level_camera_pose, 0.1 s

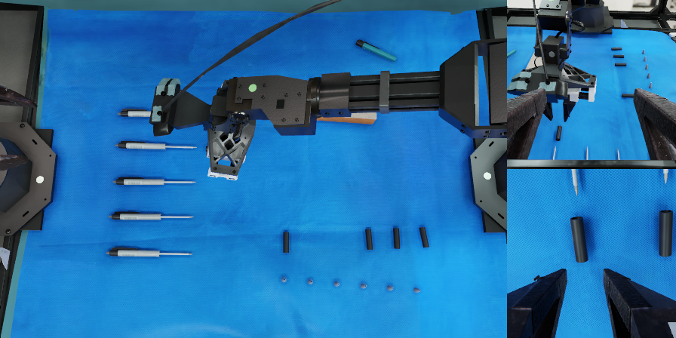R -44 734 224, -16 99 1, 12 1 99, 27. L -266 479 163, 100 6 -2, -2 -4 -100, 63. Camera 769, 1 97 24, 100 -1 0
R489684306484599501512501599027 L434620291600506498498496400063

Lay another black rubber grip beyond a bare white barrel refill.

R500676298483598505535501594028
